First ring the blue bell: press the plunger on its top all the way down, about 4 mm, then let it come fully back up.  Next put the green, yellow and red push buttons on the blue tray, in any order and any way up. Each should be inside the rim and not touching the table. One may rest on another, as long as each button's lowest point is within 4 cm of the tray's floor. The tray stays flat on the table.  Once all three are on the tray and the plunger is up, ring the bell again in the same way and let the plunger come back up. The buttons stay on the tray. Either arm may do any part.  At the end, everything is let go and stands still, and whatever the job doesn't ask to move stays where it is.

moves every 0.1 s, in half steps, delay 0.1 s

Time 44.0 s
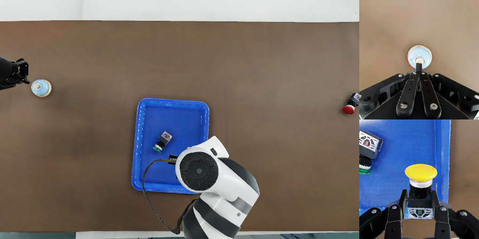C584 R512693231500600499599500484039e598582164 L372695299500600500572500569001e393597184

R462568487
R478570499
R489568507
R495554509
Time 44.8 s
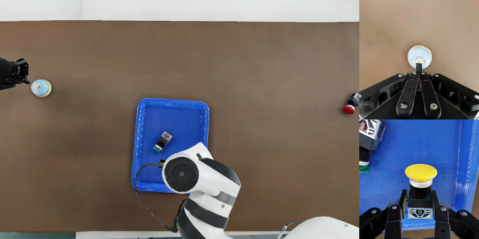C584 R504706227500600497599500483039e597588176 L372695299500600500572500569001e393597184

R501528508506502499490
R503530508506502499490
R503532508506504499490
R503530508508504499490
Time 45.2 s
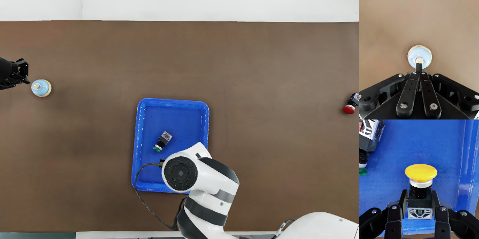C584 R504709227500600497599500484039e597589178 L372695299500600500572500569001e393597184

R503528506508502499490
R503524506508502499490
R503522506506502499525
R505520507506502499525
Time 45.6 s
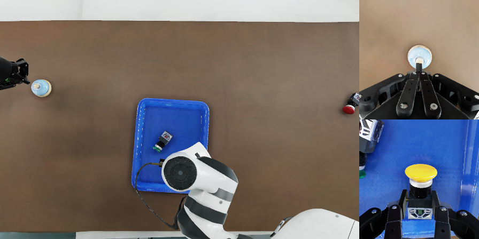C584 R504710227500600497599500483038e596590179 L372695299500600500572500569001e393597184

R505518507506502499525
R505516507508502499519
R505516507508502499506
R505516507508502499500
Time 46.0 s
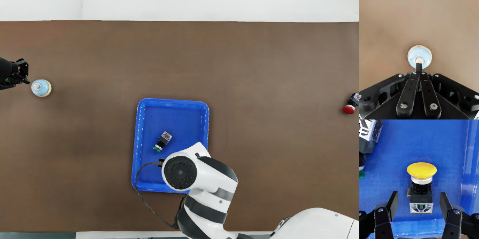C584 R504711227500600497599500483063e596590179 L372695299500600500572500569001e393597184

R504514503
R504510500
R502506500
hold
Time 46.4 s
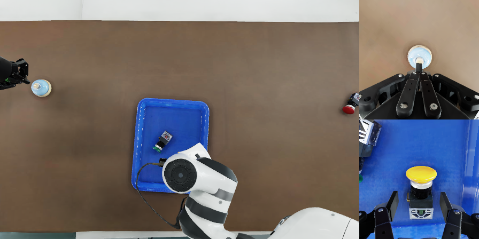C584 R504713228500600500598500483063e596591179 L372695299500600500572500569001e393597184

hold
hold
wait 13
R502466502
R502438502
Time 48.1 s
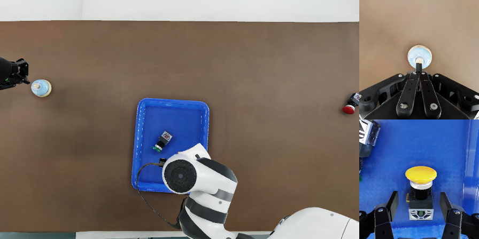C584 R504713228500600500598500482063e596590179 L372695299500600500572500569001e393597184

R517400504500504500524
R532374500498508498524
R563390506498508496524
R584418512497508494511
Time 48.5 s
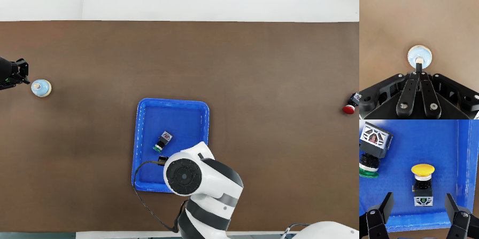C584 R504700230497600501598503479082e597586172 L372695299500600500572500569001e393597184

R592450513497506492500
R600480512497506494500
R602498511495506495500
R605506517501506492500e406490375
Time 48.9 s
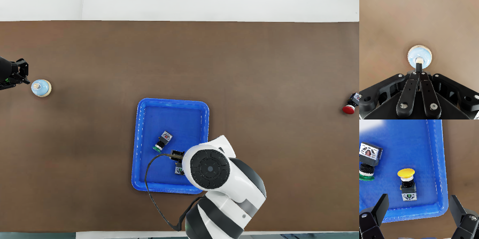C584 R515691234496600499597503474087e596580157 L372695299500600500572500569001e393597184

R605510521505508489500
R597506520503508494500
R587504519502506498500
R585506518498506500500
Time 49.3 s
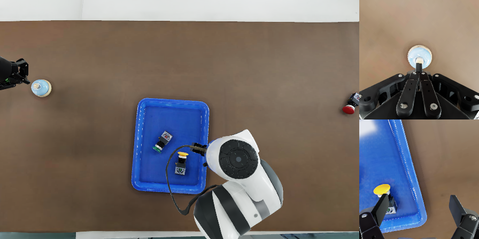C584 R529692238501600501595500470087e587579145 L372695299500600500572500569001e393597184

R583508518496506502500
R578510514497506504500
R580510514497506504500
R583508516497506504500
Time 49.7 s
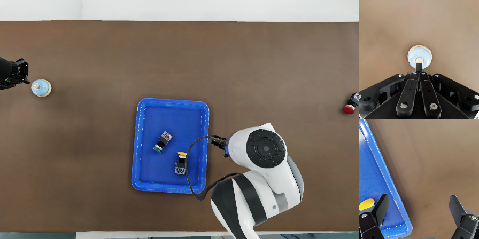C584 R545692244502600501594498465087e586579142 L372695299500600500572500569001e393597184

R581508516499506504500
R581508518499506504500
R583510518499506504500
R581510516499506504500
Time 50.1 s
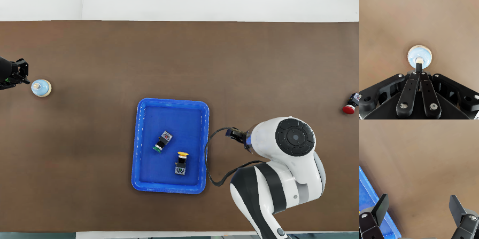C584 R557692248502600501592498462087e587579143 L372695299500600500572500569001e393597184

R583510518499506504500
R583512518499506504500
R581512518498504502500
R581514520498504502500
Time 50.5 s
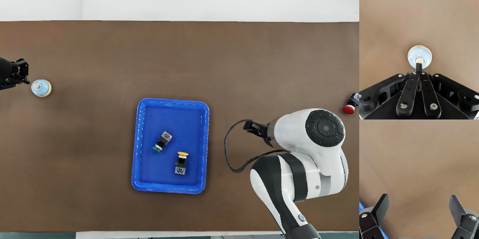C584 R572692253501600501590499456087e589579144 L372695299500600500572500569001e393597184

R583516522496504502500
R579518522497504504500
R578520525495502507500
R576522527495502509500
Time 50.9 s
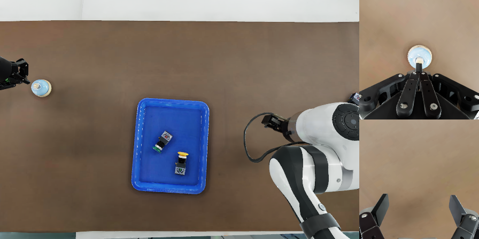C584 R586692256504600502587498451087e591578146 L372695299500600500572500569001e393597184

R572522529495502509500
R571520534495502511500
R571520538495502511500
R569518538495502511500
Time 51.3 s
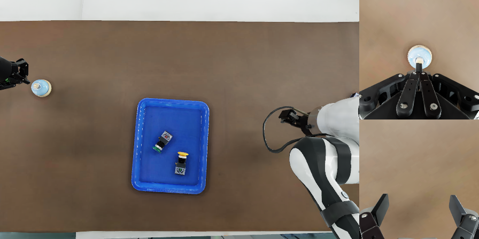C584 R598692259505600502585497448087e596578149 L372695299500600500572500569001e393597184

R571518538495504511500
R571520538495504511500
R569520536495506511500
R571520536495506511500
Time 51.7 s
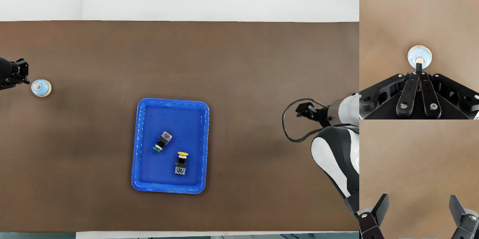C584 R613693265505600502584497445087e605579155 L372695299500600500572500569001e393597184

R573520537495508511500
R571518536495508509500
R571520536495508509500
R573520533493508509500
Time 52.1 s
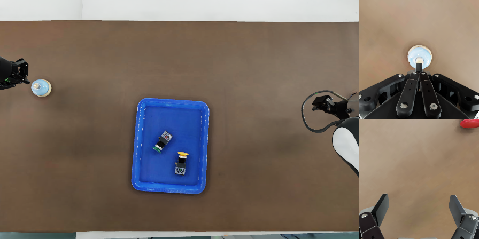C584 R625693269504600503582498442087e612580159 L372695299500600500572500569001e393597184

R570520532493508511500
R575520533493508511500
R577520535493508509500
R575520533493508509500
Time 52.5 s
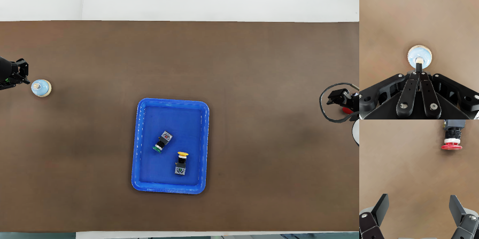C584 R640694275504600503579499438087e622583163 L372695299500600500572500569001e393597184

R575522533493508509500
R575522533493508509500
R571522534493508509500
R548522526493506509500
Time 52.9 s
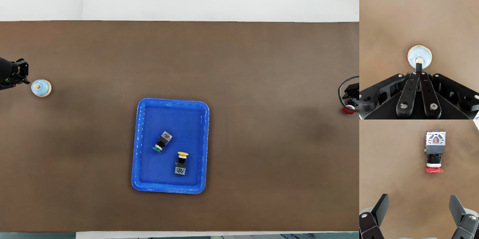C584 R651694278504600503576499435087e629587167 L372695299500600500572500569001e393597184

R539522523493506509500
R531522520493504509500
R528520517493504507500
R524520515493502507500
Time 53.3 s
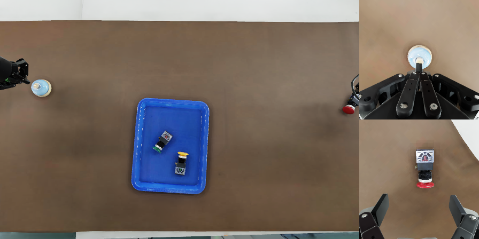C584 R661694282503600503574500433087e635591170 L372695299500600500572500569001e393597184

R520520514495502507500
R516520512495502507500
R513520508493502507500
R513520506493502507500
